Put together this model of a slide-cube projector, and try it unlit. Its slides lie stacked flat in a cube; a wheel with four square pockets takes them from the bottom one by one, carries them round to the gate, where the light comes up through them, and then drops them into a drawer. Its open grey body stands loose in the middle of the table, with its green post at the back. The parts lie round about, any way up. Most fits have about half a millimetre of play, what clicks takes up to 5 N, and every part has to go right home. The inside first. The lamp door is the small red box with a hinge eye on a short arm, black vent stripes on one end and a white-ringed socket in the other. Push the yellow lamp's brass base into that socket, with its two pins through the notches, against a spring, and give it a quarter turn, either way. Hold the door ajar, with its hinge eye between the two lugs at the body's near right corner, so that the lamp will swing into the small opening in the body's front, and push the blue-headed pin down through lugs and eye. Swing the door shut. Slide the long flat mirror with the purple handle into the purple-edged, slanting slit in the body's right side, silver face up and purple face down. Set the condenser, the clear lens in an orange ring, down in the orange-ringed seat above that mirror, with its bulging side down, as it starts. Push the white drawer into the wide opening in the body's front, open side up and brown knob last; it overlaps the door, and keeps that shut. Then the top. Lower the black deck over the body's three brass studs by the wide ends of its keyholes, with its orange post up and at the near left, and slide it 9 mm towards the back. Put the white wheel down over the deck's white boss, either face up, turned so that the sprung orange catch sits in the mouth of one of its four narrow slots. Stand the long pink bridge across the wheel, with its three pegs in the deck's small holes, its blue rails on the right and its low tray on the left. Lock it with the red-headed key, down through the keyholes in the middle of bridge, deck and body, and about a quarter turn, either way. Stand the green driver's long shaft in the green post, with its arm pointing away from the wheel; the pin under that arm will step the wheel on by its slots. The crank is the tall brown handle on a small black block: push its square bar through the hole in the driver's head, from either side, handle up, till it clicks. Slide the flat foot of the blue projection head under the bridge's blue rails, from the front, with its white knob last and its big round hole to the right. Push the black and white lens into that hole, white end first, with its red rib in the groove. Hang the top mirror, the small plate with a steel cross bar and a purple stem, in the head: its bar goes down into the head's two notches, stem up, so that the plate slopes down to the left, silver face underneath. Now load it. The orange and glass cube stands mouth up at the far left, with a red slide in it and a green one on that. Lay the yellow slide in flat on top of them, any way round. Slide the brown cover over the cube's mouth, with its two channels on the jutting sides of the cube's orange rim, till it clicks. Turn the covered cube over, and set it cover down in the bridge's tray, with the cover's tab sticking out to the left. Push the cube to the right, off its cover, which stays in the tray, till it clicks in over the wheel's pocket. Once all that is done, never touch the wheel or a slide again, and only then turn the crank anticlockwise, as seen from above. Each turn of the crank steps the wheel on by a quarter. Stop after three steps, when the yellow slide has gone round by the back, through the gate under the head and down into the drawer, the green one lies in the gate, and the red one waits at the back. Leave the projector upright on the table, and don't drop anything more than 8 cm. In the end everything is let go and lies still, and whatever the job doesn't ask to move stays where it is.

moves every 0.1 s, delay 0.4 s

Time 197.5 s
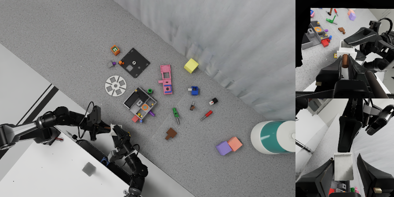C581 R465831268444518581532415541053 L462832268579559482511458410014

R501507498
R501507499
R501507500
R501506500
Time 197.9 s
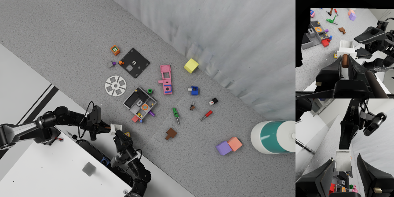C581 R466830264443518580531414541053 L462832268579559482511458410014

R501504500
R501503500
R501502501
R502502501
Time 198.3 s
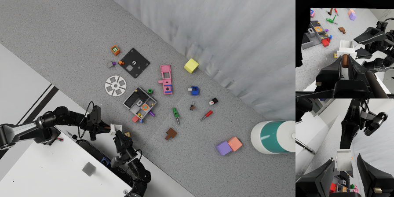C581 R466830263443518580531415542053 L462832268578559482511458410014

R501501501
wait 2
R507499493499502499500 L493492500500498498490
R513496485499503498500 L485484499500495495490
R518489484505509495500 L476472498498490487490
R518483486512514493500 L471466496497487481490
R527483499516524490500 L489467500496483472490
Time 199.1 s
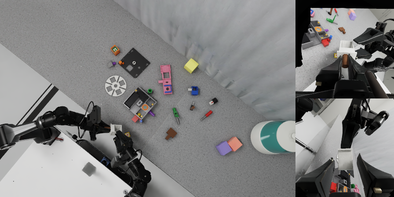C581 R467831263444519580532415543053 L461831268579559483511459410014

R539484510517534488500 L509470503496482465490
R556488526507539488500 L521486523498473468490
R567491535497541489500 L521498542499463475490
R568496543484538494500 L528520546503459491490
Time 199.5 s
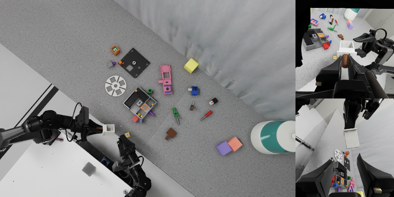C581 R474828259457516589530410531053 L452819267590542492512456411014

R562500548476533497500 L535541542507459505490
R555501545472529503500 L535564528511467517490
R551498542472527504500 L533571514516476522490
R543509529470522506500 L527571504520484523490
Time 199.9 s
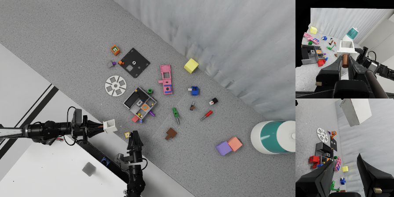C581 R494827269502519598529406518053 L459814274597511521523445420014

R539519519468518508500 L522570500522488524490
R526536506469503511500 L515563498523491522490
R517547498472491514500 L510556498523494519490
R505540498483480516500 L506540498520498512490
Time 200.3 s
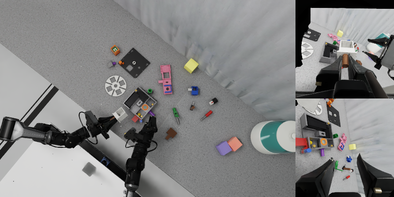C581 R513834283529555578549421538053 L469841283578531555563462433014

R499528502492475517500 L505526498516501506490
R498508506502477513500 L506507498511503500490
R498496508507481509500 L507494498509504498490
R500487505507488502500 L506491497507505498490
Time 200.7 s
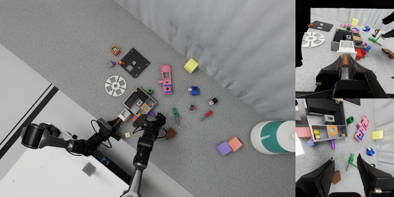C581 R518855284512585551563454562053 L471865283560540569577492437014

R500484502505493498500 L506490497507506498490
R501483499503496496500 L506490497507506498490
R501484498503497496500 L506491497507506498490
R501484497503497496500 L505491497506505499490
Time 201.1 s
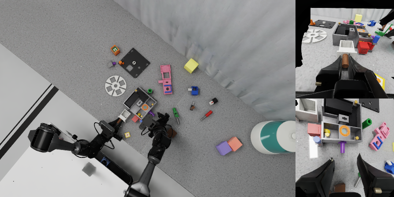C581 R516862286487584552559464573053 L470869283558538572579496439014

R501484497503498496500 L503492498505504499490
R501485497502498497500 L502494499504502499490
R500488498502499497500 L501496500503501499490
R501494498 L500497500
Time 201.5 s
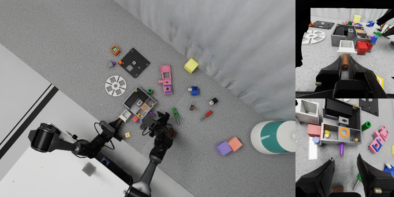C581 R516861287486584553557463573053 L472868283560536571577497436014

R501498499
hold
R501502500
R500502500
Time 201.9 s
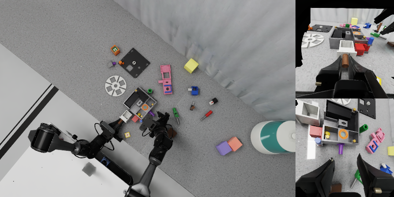C581 R516857286487583555555460573053 L472867282562533571576499434014

hold
hold
hold
hold
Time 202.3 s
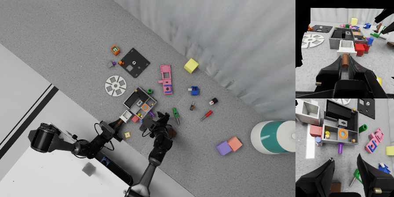C581 R516857286488583555555460573053 L472867282562533571576499435014

hold
L502501500
L504502500500500502490
L506503500
L508502500500499502490
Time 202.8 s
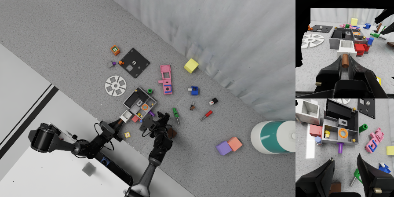C581 R516858286488583555555460573053 L472867282562533571576499435014

L508502501
L507501502
L506500502
L505500502
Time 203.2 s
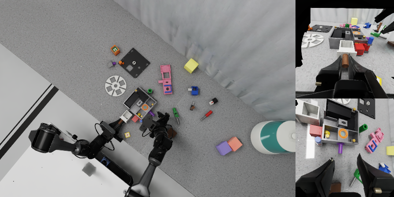C581 R516858286488583555555460573053 L473867282562533571576500435014

L504500502
L504500502
L504499501
L504499501
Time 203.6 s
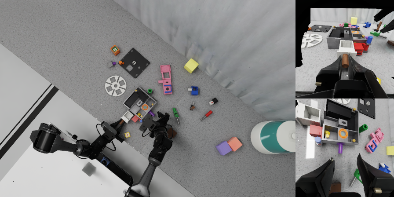C581 R516858286488583555555460573053 L474868282561533572576501435014

L503500501
hold
hold
hold
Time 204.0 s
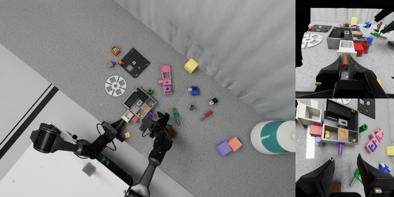C581 R516858286488583555555460573053 L475868282561533572576500435014

hold
L500499501
L500499502
L501500503
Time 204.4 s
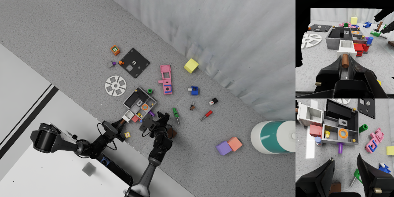C581 R516858286488583555555460573053 L475868283561534572576500435014

L502500502
L502499502
L502498501
L502498501
L501499501
L502499501
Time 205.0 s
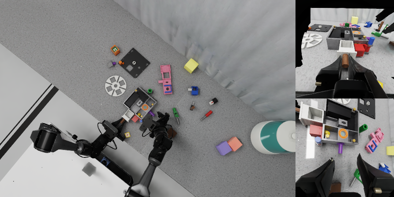C581 R516858286488583555555460573053 L475868284561534572576500436014

L502498501
L503498502
L504498503
L505498504
L506498505
L505498505
L505498505
L505498505
L505498505
L505498504
L504498504
L504498504
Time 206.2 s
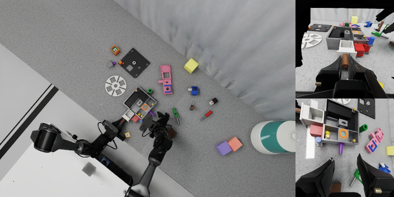C581 R516858286488583555555460573053 L475868284561534572576500435014

L504498504
L504498504
L504498504
L504498504
L504498504
L504498504
L503498503
L501498501500500500490
L501498500
L500498499
L499498498
L499498498499500500490
L499498498
L499498498
L499497498
L499497498
L499497499
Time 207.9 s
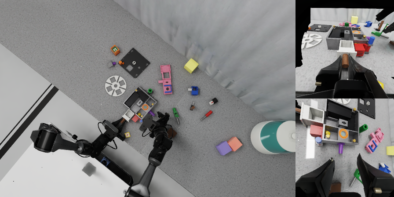C581 R516858286488583555555460573053 L475868284561535571576501435014

hold
hold
hold
hold
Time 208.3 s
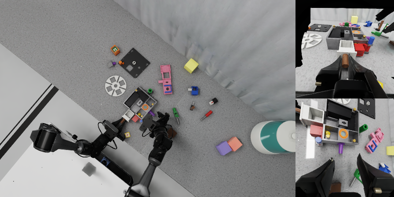C581 R516858286488583555555460573053 L475868284561535571576501435014

hold
L500500499
L500500497
L501500498
L501500498
L501500498
L500500498
